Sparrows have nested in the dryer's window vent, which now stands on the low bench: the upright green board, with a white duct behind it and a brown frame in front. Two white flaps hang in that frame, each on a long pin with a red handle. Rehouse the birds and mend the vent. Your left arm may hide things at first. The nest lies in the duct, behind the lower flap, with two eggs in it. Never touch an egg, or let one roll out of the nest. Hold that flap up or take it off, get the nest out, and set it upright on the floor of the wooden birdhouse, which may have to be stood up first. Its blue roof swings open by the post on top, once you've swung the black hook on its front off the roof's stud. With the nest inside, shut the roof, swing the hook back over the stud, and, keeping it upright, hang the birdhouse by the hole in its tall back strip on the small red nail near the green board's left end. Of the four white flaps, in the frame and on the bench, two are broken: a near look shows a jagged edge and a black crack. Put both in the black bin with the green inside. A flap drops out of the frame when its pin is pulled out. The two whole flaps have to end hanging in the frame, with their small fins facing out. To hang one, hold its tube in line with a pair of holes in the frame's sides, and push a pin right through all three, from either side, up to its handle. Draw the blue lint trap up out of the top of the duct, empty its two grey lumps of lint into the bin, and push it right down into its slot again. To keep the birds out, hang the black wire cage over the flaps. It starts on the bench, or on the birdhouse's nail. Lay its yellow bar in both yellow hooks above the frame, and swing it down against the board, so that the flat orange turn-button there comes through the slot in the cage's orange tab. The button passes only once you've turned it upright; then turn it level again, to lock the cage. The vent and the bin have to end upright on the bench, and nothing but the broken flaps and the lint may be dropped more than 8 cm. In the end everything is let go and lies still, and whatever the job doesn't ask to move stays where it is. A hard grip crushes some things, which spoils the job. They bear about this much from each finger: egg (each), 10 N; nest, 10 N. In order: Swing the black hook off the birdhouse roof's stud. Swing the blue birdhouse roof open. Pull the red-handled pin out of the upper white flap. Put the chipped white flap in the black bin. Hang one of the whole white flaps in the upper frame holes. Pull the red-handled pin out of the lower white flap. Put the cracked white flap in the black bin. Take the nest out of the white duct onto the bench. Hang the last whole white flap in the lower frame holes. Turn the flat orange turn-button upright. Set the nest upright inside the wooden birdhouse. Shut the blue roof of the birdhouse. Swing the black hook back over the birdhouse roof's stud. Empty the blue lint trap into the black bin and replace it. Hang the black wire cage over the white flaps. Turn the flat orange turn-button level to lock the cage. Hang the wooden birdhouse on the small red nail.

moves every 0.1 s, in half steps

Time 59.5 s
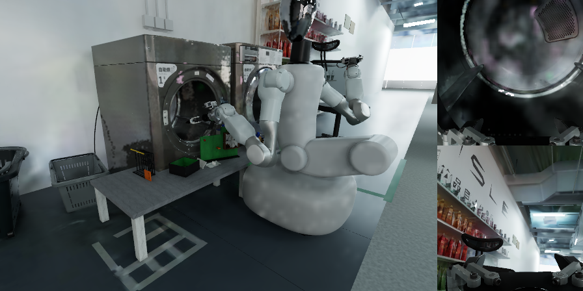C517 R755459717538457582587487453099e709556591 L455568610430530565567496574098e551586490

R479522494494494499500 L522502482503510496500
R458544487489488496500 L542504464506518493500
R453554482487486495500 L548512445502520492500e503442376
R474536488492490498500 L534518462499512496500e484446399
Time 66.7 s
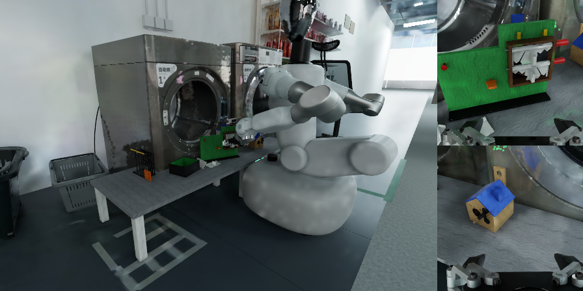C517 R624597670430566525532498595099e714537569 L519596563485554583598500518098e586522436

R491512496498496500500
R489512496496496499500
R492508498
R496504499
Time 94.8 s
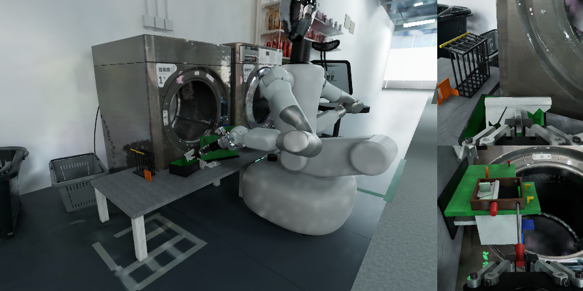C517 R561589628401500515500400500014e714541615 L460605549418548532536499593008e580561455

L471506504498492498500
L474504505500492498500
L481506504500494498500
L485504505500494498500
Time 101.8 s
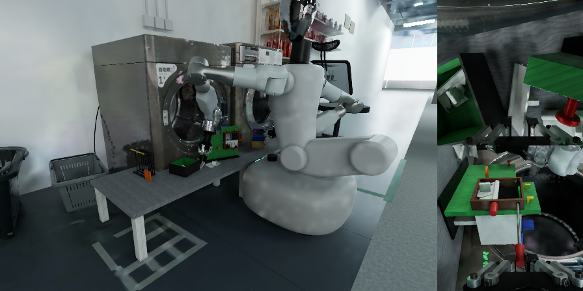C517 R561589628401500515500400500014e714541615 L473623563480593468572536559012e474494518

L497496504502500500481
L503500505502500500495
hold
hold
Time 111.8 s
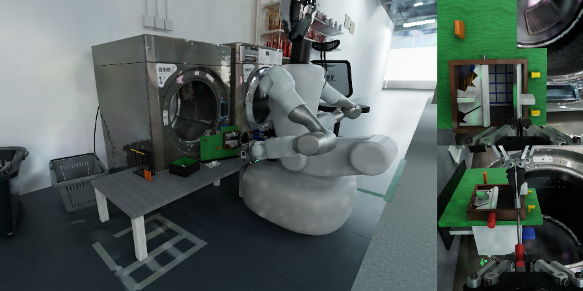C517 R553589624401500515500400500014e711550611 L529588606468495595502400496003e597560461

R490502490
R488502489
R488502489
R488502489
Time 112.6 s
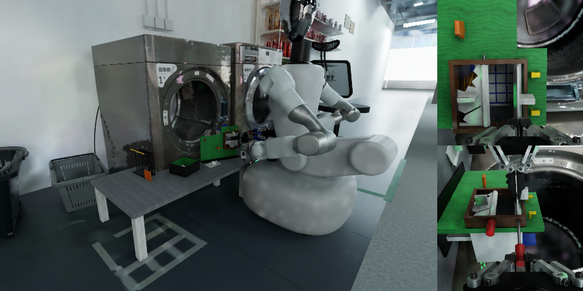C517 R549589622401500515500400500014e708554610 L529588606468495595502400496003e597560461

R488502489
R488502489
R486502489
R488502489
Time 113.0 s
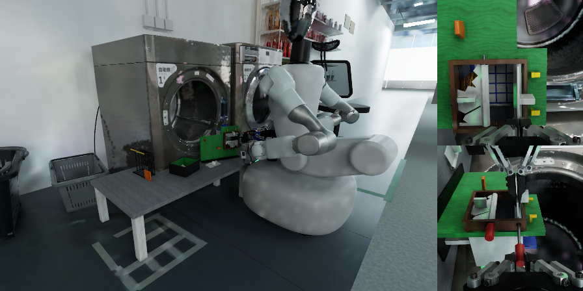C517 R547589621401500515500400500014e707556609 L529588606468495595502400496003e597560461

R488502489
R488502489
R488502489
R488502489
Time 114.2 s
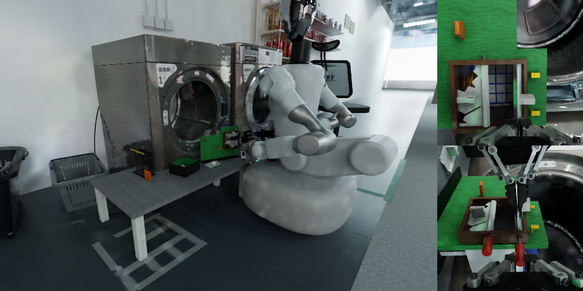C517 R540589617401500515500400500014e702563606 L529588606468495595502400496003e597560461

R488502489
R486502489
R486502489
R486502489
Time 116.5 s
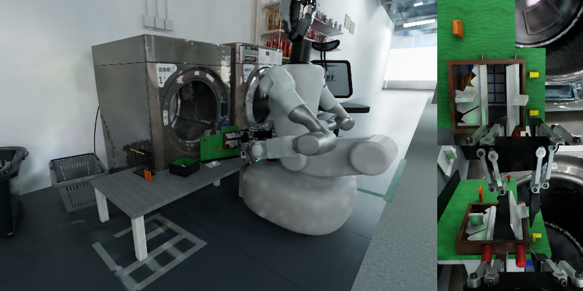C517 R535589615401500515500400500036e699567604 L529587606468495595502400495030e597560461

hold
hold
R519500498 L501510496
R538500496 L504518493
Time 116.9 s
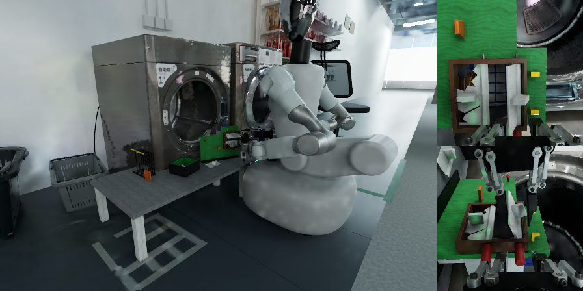C517 R538589615401499516501400500036e701565604 L529588606468495595502400495030e597559461

R546502493 L503526486496500499500
R546498495 L504526482495500497500
R537510499491500494492 L503524468489500496500
R529520506482502488492 L503526456485500495500
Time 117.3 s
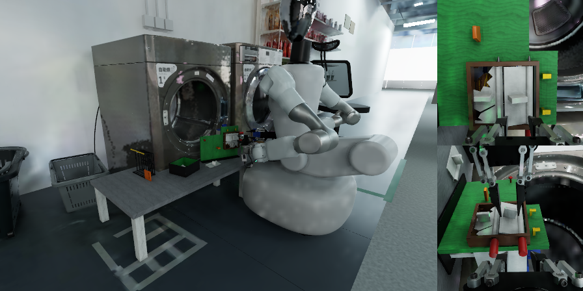C517 R546591614401503516498400505032e707558605 L529593601468500595500400500030e597556458

R516524510478502487494 L504524450483500494500
R506528509476502487500 L506526450481500492500
R503530513475502485500 L504514470474504537500
R503530513473502482500 L504504489466508583500
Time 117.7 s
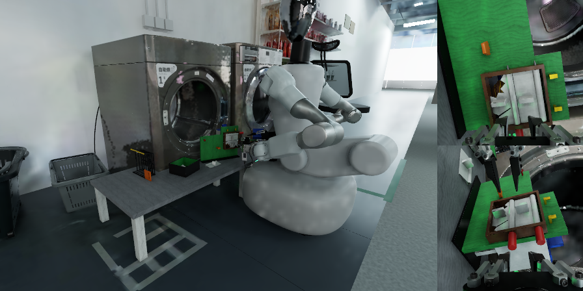C517 R548597616403515516489403522029e708555605 L530597594468511594510402515030e598550453

R502514509486502491500 L504498499466510595500
L506496501466512593500
L504498501466512593500
L502496500468512594500
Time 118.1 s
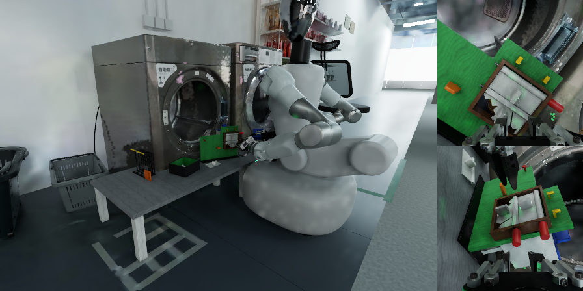C517 R548599617403520516485405528029e708555606 L530597594467512594579448534030e595549451

L502498500468512594500
L500500500466510593500e520500510
L492512500471500549500e530500514
L485520501481490504500
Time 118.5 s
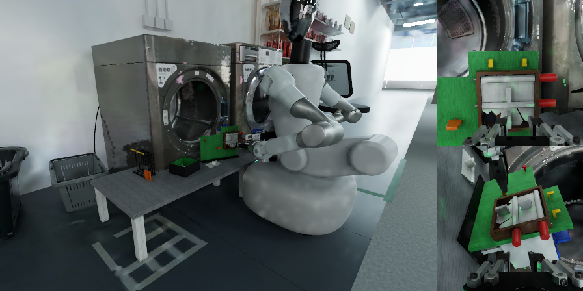C517 R548599617403520516485405528029e708555606 L529599593465517592593499536030e597549452

L489516504485490493500
L493506503493494496500
L495502503495494497500
L495510503491494496500
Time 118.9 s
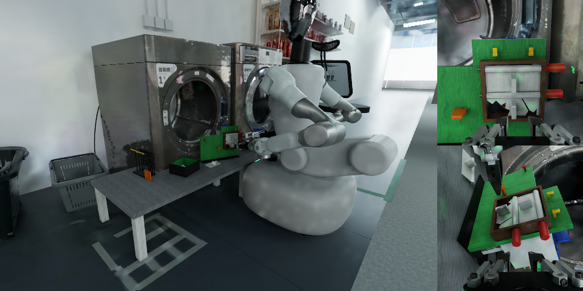C517 R548599617403520516485405528029e708555606 L528602593462525589592499539030e600549453

L495508505493494496500e498504502
L493508505493494496500e494506501
L495508505491496496500
L493502505495496497500
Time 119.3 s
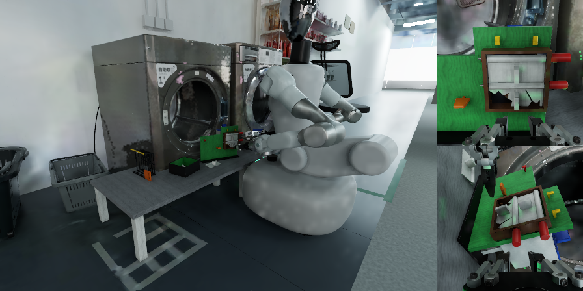C517 R548599617403520516485405528029e708555606 L527606593460533585590500543030e600550454

L495496505
L497494505
L497494504
L497494504
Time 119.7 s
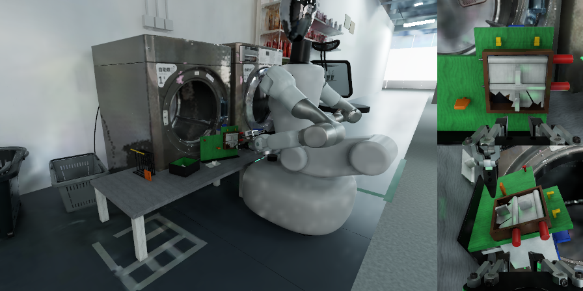C517 R548599617403520516485405528029e708556606 L526605594459534585590499544030e600550455

hold
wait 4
R479504494 L492498519
R464506488498500500500 L484498536498500500500
R461506490 L479492541
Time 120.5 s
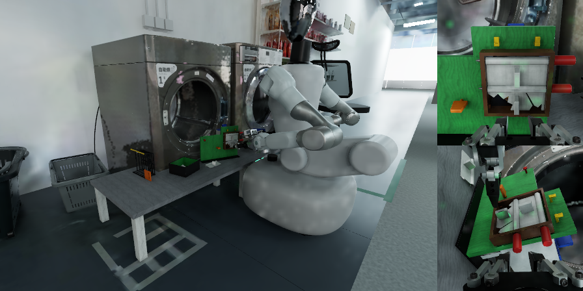C517 R545599616403520516485405528029e706559605 L525606597459535584590499544030e599553457

R475504493 L482490529e479532514
R480504498496500499500 L485496523e478526510
R480506500 L490504520
R481504502 L490504518
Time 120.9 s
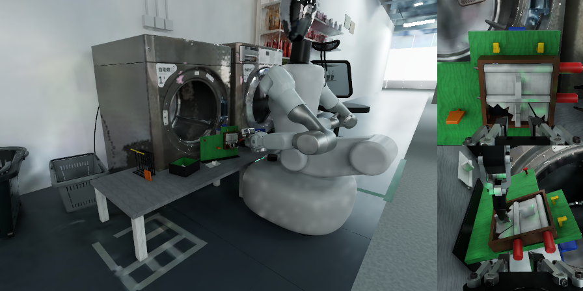C517 R540600615403521515484406530029e702564604 L522605602459534584590499544030e596559460

R484504501 L493504515
R485504501 L493504515
R485504501 L493504513
R485504501 L493504513
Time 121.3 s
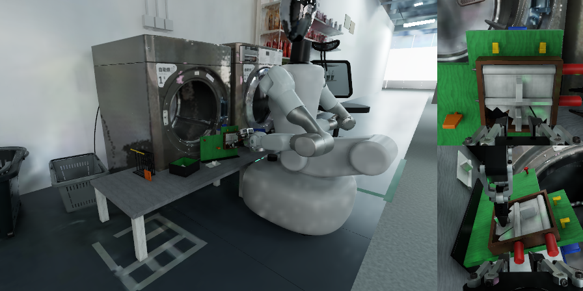C517 R537601615403521515484406530029e700566603 L521606605459534584590499544030e595562462

R487502501 L496504509
R494502501500502500479 L497504505500502500477
R498502502500502500479 L500502502498502500477
R498502500500500500486 L498504500498500502484
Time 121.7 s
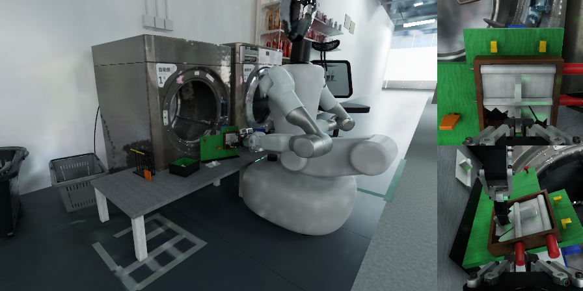C517 R536601615403521516485406530015e699568603 L521606606459535584590499544009e594563463

R500500500500500500494
R500500500500500500494
R500500502500500500494
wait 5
R520500510
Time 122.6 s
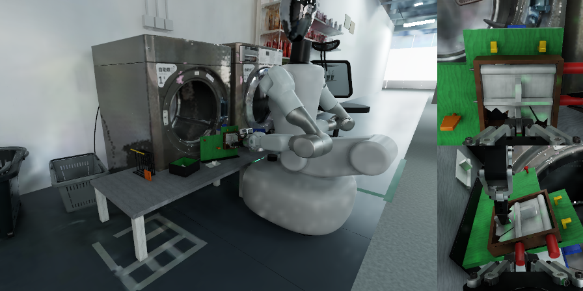C517 R537601616403521516485406530015e699567603 L521606606459535584590500544008e594563463

R541502519
R552502523
R552502523
R552502525500500500490
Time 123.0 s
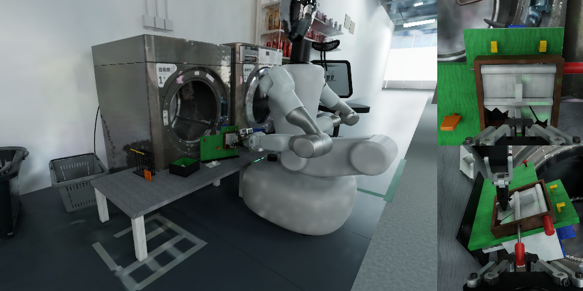C517 R546601620403520516485406531015e706558606 L520606606459535584590500544008e594563463

R552502523
R548502522
R541502519
R534502515
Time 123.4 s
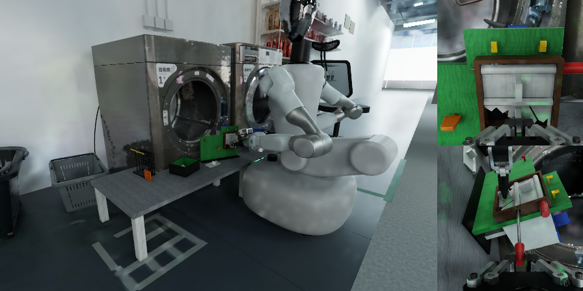C517 R555601624403520516485406531015e711549609 L520606606459535584590500544008e594563463

R519502508
R515502505
R519502506
R517504508
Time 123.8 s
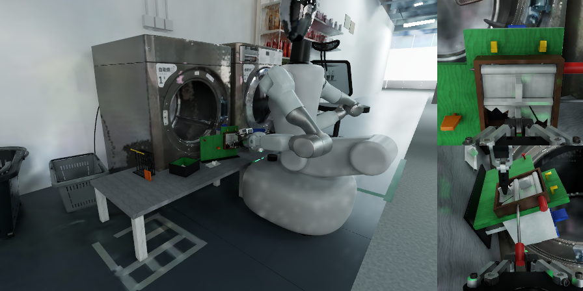C517 R559601626403520516485406531015e713545611 L520606606459535584590500544008e594563463

R515504505
R515504505498498500490
R515504505
R515502505
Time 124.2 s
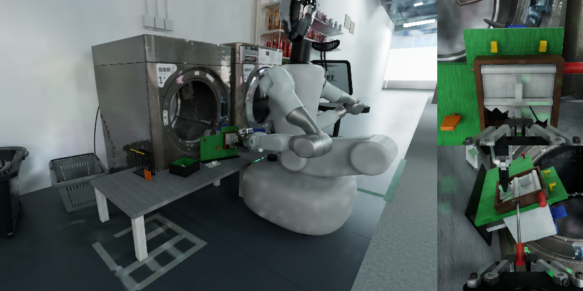C517 R561601627403520515485406531015e714542612 L520606606459535584590500544008e594563463

R510502502
R504502501e502498492
Re502502490
hold
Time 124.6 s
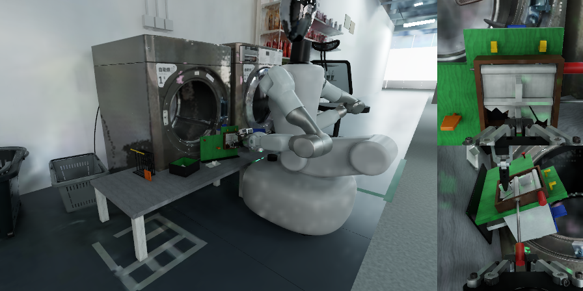C517 R562602628403520515485406531015e715542612 L520606606459535584590500544008e594563463

hold
R503502496
hold
hold
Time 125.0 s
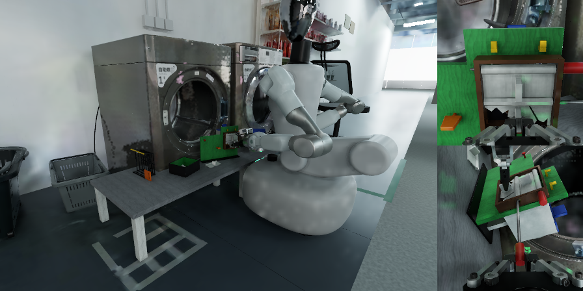C517 R562602627403520515485406531015e715541612 L521606606459535584590500544008e595563463

hold
hold
L510500482
L518500465
L520504451
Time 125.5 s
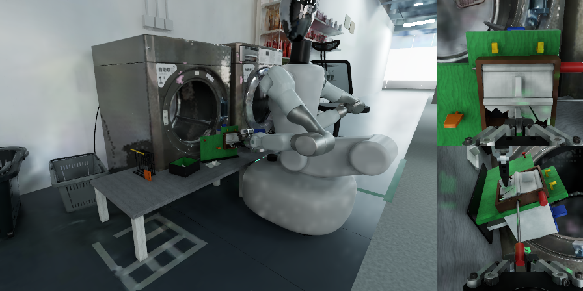C517 R562602627403520515485406531015e715541612 L522605603459533585590500544008e595560460

L517504448
L502502451496498497500
L487498456496496497500
L475492462498494498500
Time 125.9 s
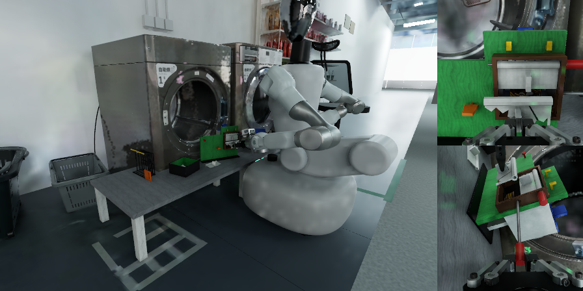C517 R562602627403520515485406531015e715541612 L521604594457535584589499546008e597553455

L473490464
L466486456498494500500
L459482451496492499500
L456486448496490497500e483470472
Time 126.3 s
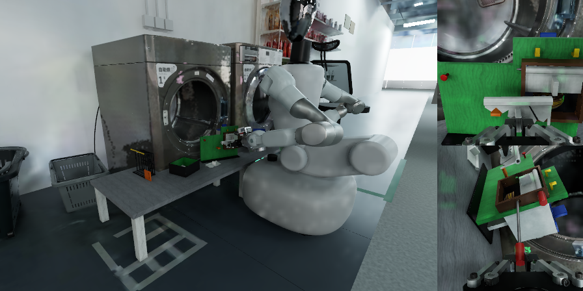C517 R562602627403520515485406531015e715541612 L512600586453536581586498551008e596549452

L451488449496488497500e479472471
L453492449496490499500
L449496453496486499500
L444502454496482497500
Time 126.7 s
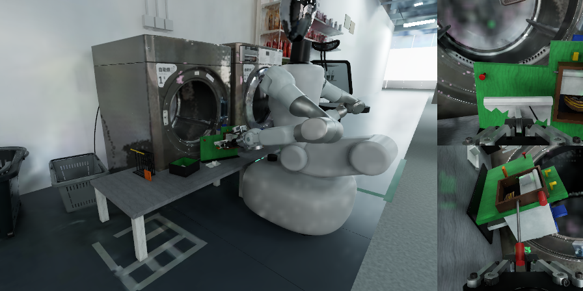C517 R562602627403520515485406531015e715541612 L502599576446538575581498558008e594545448

L440500455496480497500e489498494
L461500471498486498500e482496490
L462504478496486499500
L445510468496480497500
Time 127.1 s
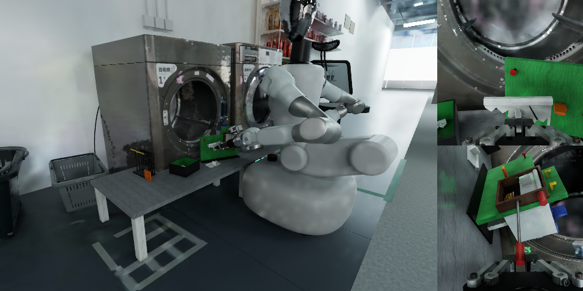C517 R562602627403520515485406531015e715541612 L492600569438541567573498568008e593546448

L434508466498476498500
L455506478498484498500e485518505
L457504481498482498500e477520503
L446510474496480497500
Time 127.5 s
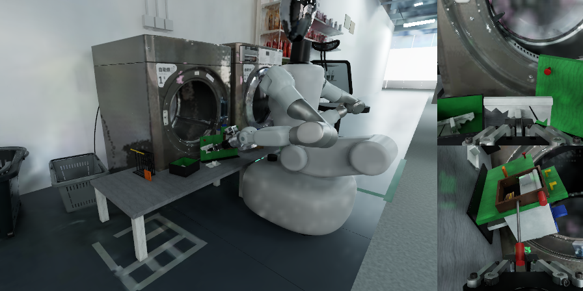C517 R562602627403520515485406531015e715541612 L482602563431544557563498578008e591551451

L438510475498476498500
L431510469498474498500
L430510471498474498500e472546527
L442504476498478500500e466534515
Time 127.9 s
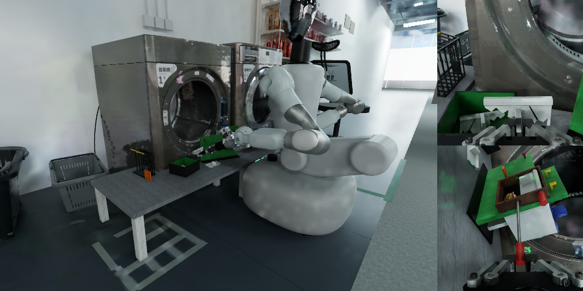C517 R562602627403520515485406531015e715541612 L470605556423547542547499588008e588559456

L448504483498482500500
L451508482498482498500
L453506482500482498500e468530518
L469500490500490500500e467512499
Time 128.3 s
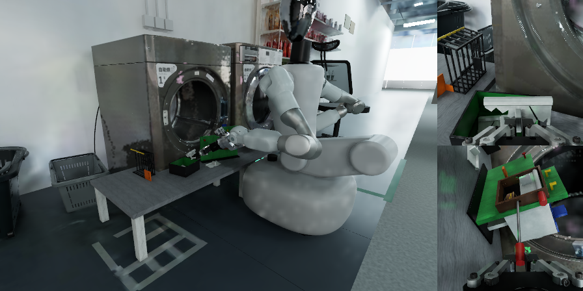C517 R562602627403520515485406531015e715541612 L461607552419549532537499593008e584565460

L476500497498494500500
L477504491498492500500
L477502491500492500500e475510503
L482504490500492498500e474504497
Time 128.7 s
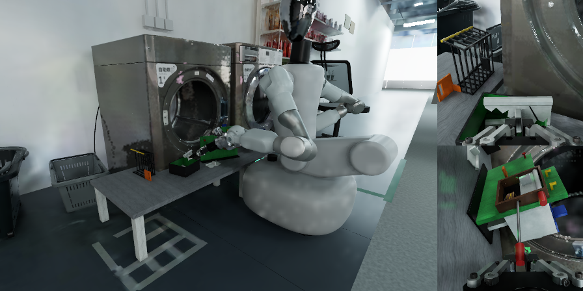C517 R562602627403520515485406531015e715541612 L457608550418550527531499595008e579567461

L483502494
L484502497500496500500
L483504492498494500500
L485502493498494500500e479506502
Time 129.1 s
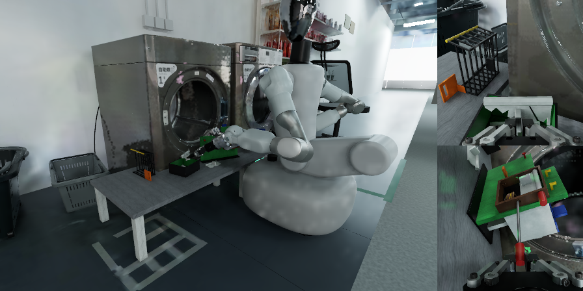C517 R562602627403520515485406531015e715541612 L455608550418551525529500596008e577569461

L489502494e478500496
L494500499
hold
hold
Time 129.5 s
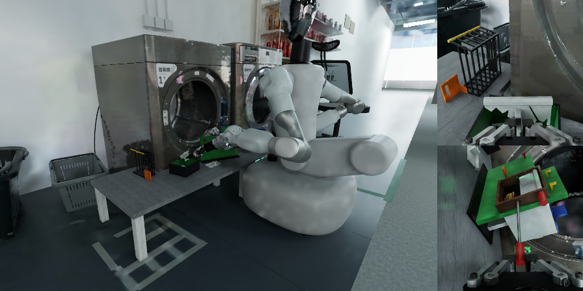C517 R562602627403520515485406531015e715541612 L453608549417551524528500596008e574569461

hold
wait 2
L500500500500498500527
L500500500500498500527
L500502502500500500521
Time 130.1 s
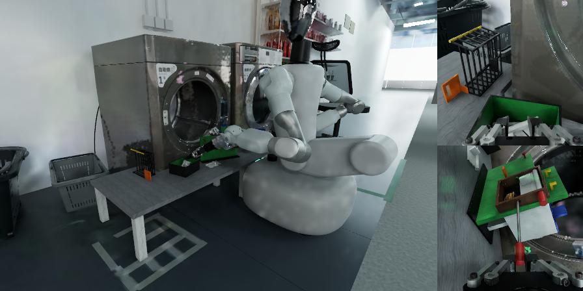C517 R562602627403520515485406531015e715541612 L453608549417551523527500596030e574569461

L500502500500500500507
hold
hold
hold
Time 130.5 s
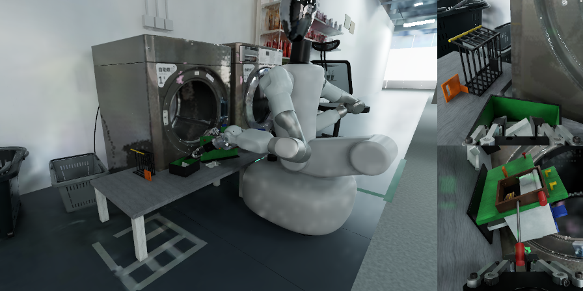C517 R562602627403520515485406531015e715541612 L453609549417551523527500596034e575569461

hold
L529492508502506502531
L558486516505512503531
L555498509502512500523
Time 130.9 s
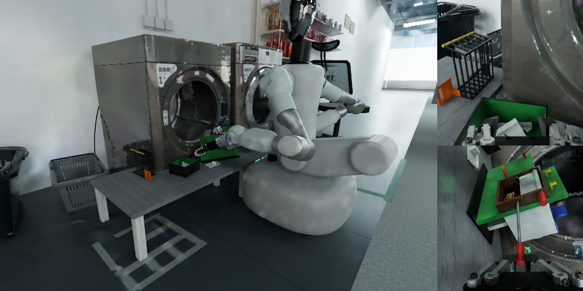C517 R562602627403520515485406531015e715541612 L459606552417548529532498595060e577565458

L555508511502516502508
L562506527503522505500
L566514526502522502500
L564512528504522503500
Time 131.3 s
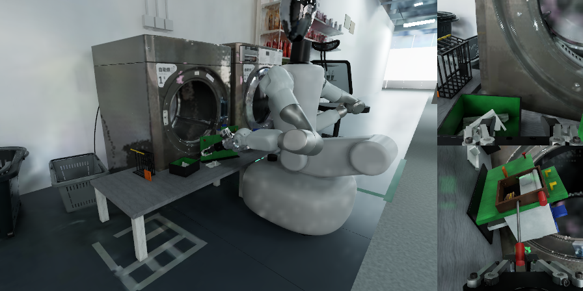C517 R562602627403520515485406531015e715541612 L469605558420543542545496589065e580557451

L565510530503522505500
L560514525501520504500
L562514525504522503500
L565510530505524505500
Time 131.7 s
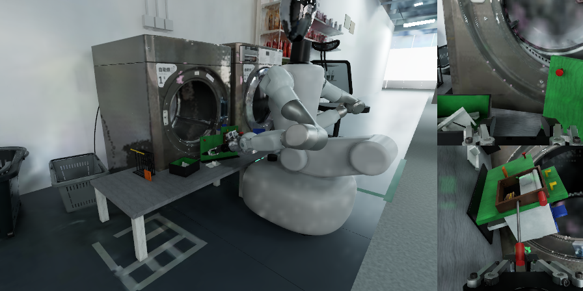C517 R562602627403520515485406531015e715541612 L481605565426536556558495581065e581551447

L564512528503522505500
L564514528501522504500
L565510532503524505500e515486495
L566510534505524505500e520492500
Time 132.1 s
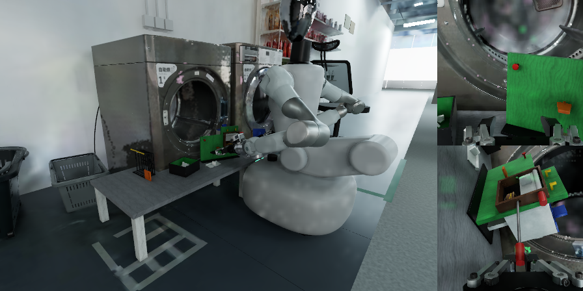C517 R562602627403520515485406531015e715541612 L493605572434531568571495571065e581548445

L538510514504512503500
L539510516502512502500
L555504530505520505500e518500504
L566506534505524505500e523502509
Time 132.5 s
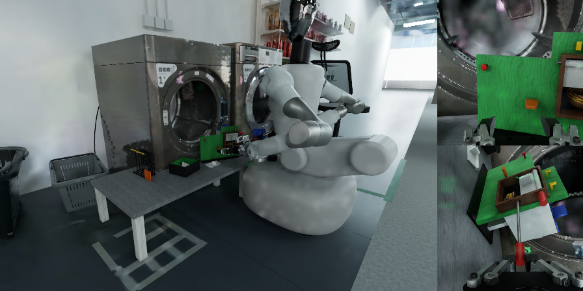C517 R562602627403520515485406531015e715541612 L504606579444525579581496559065e583548445

L536508514502512502500
L537506518504512503500
L555502530505520505500e520508512
L559506533505522505500e527512518
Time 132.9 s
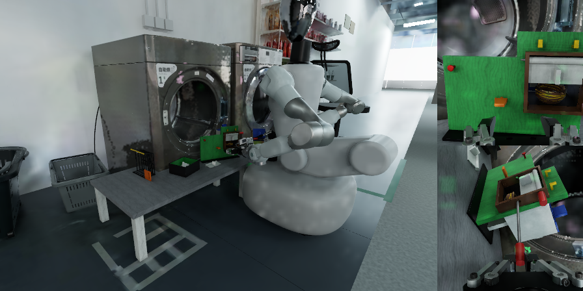C517 R562602627403520515485406531015e715541612 L515606585454521586588497548065e586548447

L529502518505510503500
L523504517504508503500
L530502521504512503500e523512517
L529500518504512503500e528512520
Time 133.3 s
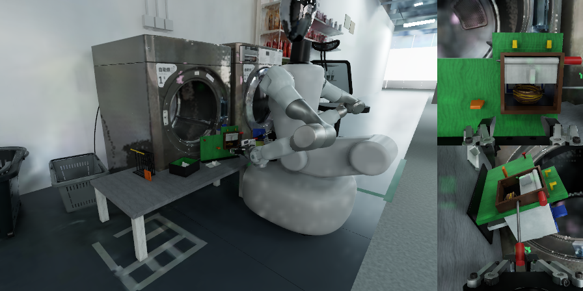C517 R562602627403520515485406531015e715541612 L522606589462517591592498539065e589550449

L514500511504506503500
L512500509502504502500
L512502509502504502500
L514500509502506502500e518506512
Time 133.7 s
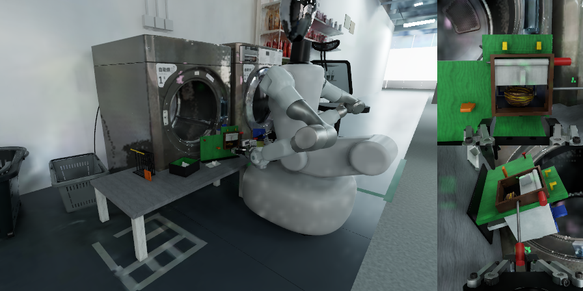C517 R562602627403520515485406531015e715541612 L525606591465515592593499535065e591552451

L512502509e521506515
L505500505502502500500
L509500506502504500500
L505502503
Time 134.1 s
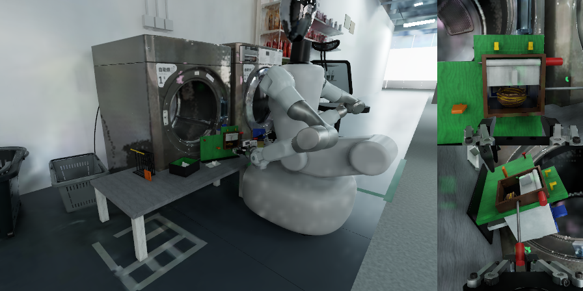C517 R562602627403520515485406531015e715541612 L527606592467514593594499533065e593553453

Le507502506
Le507502504
hold
hold
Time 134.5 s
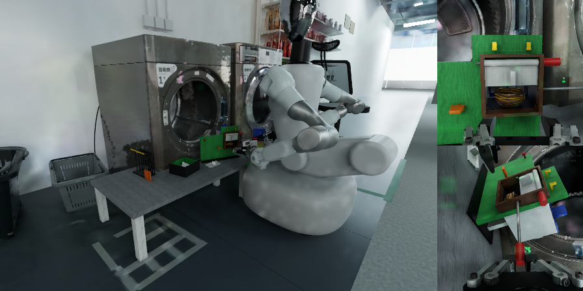C517 R562602627403520515485406531015e715541612 L527606592468514594595499533065e594553453

hold
L490502516
L482500535500496500500
L476494548
L475492550502496500500
